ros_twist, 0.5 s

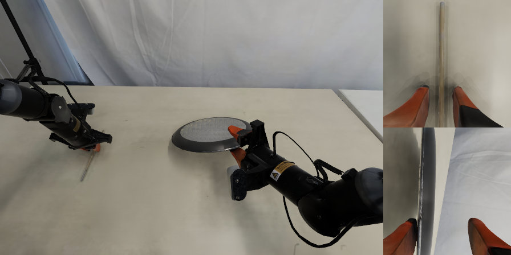R 297 -118 135, 84 45 -30, 26 15 95, 49. L 365 296 20, 30 1 -95, -1 -100 -1, 19. Camera -9 -11 483, 71 0 -70, 1 -100 1

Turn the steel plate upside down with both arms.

right_twist: {linear: {x: -0.001, y: 0.000, z: -0.073}, angular: {x: -0.09, y: 0.17, z: -0.01}}
right_gripper: {position: 0.095}
left_twist: {linear: {x: 0.001, y: 0.000, z: 0.000}, angular: {x: 0.00, y: 0.00, z: 0.00}}
left_gripper: {position: 0.018}
